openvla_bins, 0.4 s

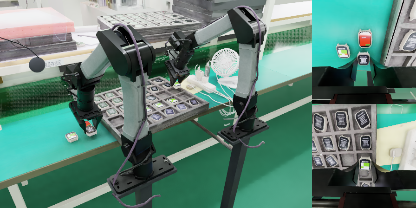R 94 -106 1197, -32 50 80, 84 -23 48, 39. L -256 90 939, -22 65 73, 80 -30 51, 39. Camera 584, 0 -86 -50

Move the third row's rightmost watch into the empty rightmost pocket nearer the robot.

145 134 103 135 121 128 80 129 131 129 126 129 126 151
